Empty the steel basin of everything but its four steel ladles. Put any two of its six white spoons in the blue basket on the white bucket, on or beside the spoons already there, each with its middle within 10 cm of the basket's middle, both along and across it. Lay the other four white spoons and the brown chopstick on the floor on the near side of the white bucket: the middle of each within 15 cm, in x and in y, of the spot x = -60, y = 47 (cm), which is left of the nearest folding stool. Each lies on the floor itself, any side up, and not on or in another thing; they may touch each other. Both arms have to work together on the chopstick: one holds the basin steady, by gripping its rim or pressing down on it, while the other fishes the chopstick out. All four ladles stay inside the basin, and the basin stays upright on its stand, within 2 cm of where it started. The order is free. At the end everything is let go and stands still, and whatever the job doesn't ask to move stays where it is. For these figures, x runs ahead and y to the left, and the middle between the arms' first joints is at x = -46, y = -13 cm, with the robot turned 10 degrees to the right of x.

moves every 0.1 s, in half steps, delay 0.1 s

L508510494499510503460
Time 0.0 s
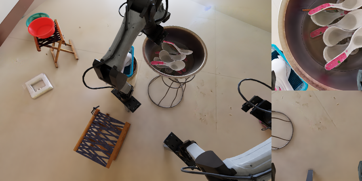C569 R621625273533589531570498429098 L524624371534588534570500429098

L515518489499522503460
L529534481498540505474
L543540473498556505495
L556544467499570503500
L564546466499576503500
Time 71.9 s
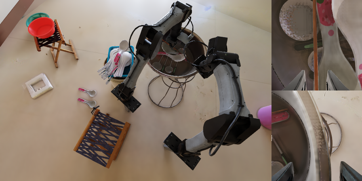C569 R588653341517591538563520425055 L564669395517598496438508422027

R504522494 L496530506501496508500
R504520494 L495522504501496506500
R503518492 L493516503501496506500
R504518489494498501460 L493512503501496506500
R504520489494500501460 L490512502501496506500
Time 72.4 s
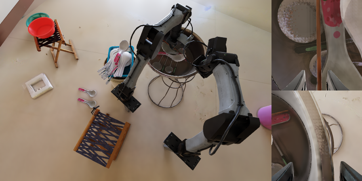C569 R588653342517591539563520425036 L565671396517598496439508421027

R502516490494498501474 L490512502501498506500
R495512498497498503489 L490510502502498506500
R495512498497498503489 L492510501502498506500
R495512498497498503489 L494506501
R495512498
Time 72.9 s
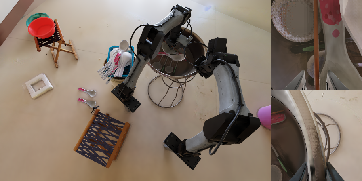C569 R590654341518591537562519424021 L563673396514599497439506421027

R495512498
R495512498
R495512498 L501496497
R495512498 L499496498
R495512498 L500496500
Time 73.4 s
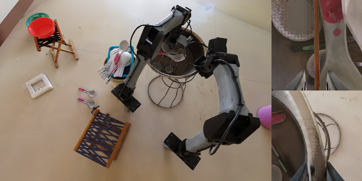C569 R590654341518591537562519424021 L563673396514599497439506421027

R495512498 L500494500
R495512498 L500494500
R495512498 L500494500
R495512498 L500494500
R495512498 L500494500
R495512498 L500494500
R495512498 L500494500
R495512498 L500494500
R495512498 L500494500
R495512498 L500494500
R495512498 L500494500
R495512498 L500494500
R495512498 L500494500
R497510497 L500496500
R497512497
R497510497
R497510497
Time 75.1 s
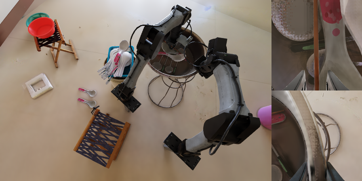C569 R590654341518591537562519424021 L563673396514599498439507421027

R497510497
R497510497 L500502500498500501473
R497510497 L500502500498500501473
R497512497 L500500500500500500490
R497512497
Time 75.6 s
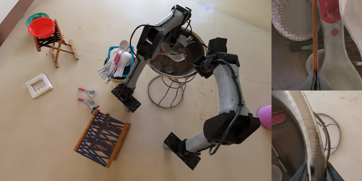C569 R590654341518591537562519424021 L563673395514599497439506421004

R497512497
R497510497
R497510497 L501478502
R497510497 L501456502
R497510497 L497420499506500493497
R497510497 L492406491509500490497
R497510497 L480398478512500486497
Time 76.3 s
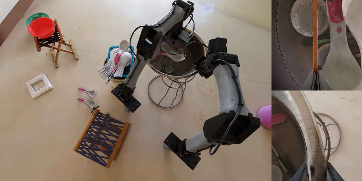C569 R590654341518591537562519424021 L564662397518598502440513421004

R497510497 L476374475519500479497
R497510497 L480370478522500475497
R497512497 L482386479520500476497
R497510497 L493442488510500487497
R497510497 L498488496
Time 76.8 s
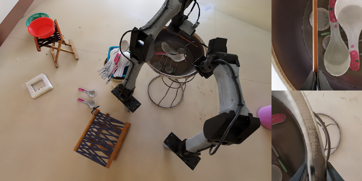C569 R590654341518591537562519424021 L561637392533593517443533425004

R497512497 L503512503
R497510497 L503516503
R497510497 L503516503
R497510497 L503516503
R497510497 L503516503
R497510497 L503514503
R497510497 L502514506
R497510497 L502512506
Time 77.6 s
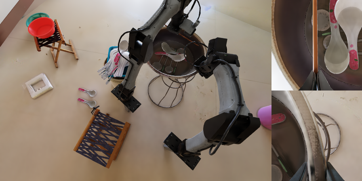C569 R590654341518591537562519424021 L561638392533593516443533425004

R497510497 L502508506
R497510497 L502504504
R497510497
R497510497
R497510497
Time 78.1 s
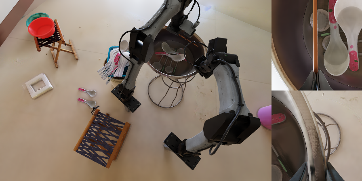C569 R590654341518591537562519424021 L561639393532594515443532424004

R497510497
R497510497
R497510497 L469496509500490500497
R497510497 L438494518497480499497
R497510497 L389488526496464500497
R497510497 L360468530500452496497
R497510497 L343452524503444492497
R497510497 L340452519504442494497
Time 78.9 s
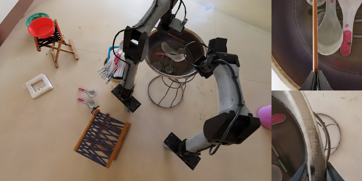C569 R590654341518591537562519424021 L540642399526595517461526412004

R497510497 L339460511500440496497
R497510497 L340472503498442496497
R497510497 L338482489494442496497
R497510497 L337486476494442496497
R497510497 L339492471496442495497
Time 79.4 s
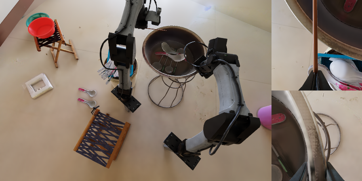C569 R590654341518591537562519424021 L508638403520595525497526403004

R497510497 L342500472496442495497
R497510497 L346510475495444493497
R497510497 L349516482498444494497
R497510497496498502539 L352520479499446494497
R497510497496498502539 L353520476502446495497
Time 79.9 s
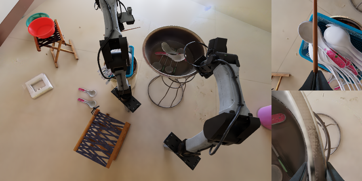C569 R589654341517591537563519424034 L470643398511596526541519411004

R497508497498498501525 L355520467504446494497
L356520460504444494497
R500490500 L362524448502444495497
R501488502 L365526440502444495497
R497466493 L372534431501444493497
